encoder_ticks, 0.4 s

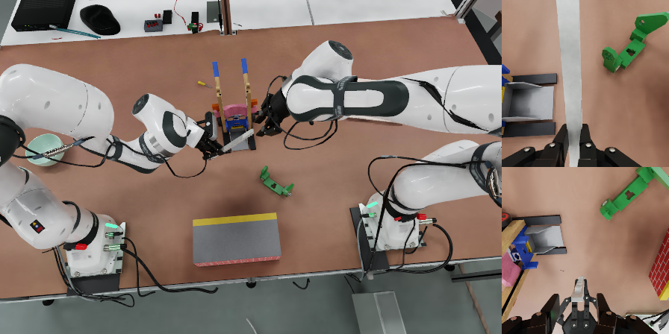R joints 24 -22 34 -149 56 146 105, 239 -77 261, -1 52 -85, -100 -3 0, 46. L joints -47 5 -19 -145 -82 169 104, 242 64 121, 0 -53 -85, -100 0 0, 16. Camera -264 -18 1050, 42 -2 -91, -8 -100 -1
2320,1795,2431,356,2684,3705,3241,46,1510,2108,1830,398,1111,3975,3232,16

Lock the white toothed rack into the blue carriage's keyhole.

2305,1825,2435,371,2657,3715,3249,46,1508,2138,1831,420,1146,3994,3193,0
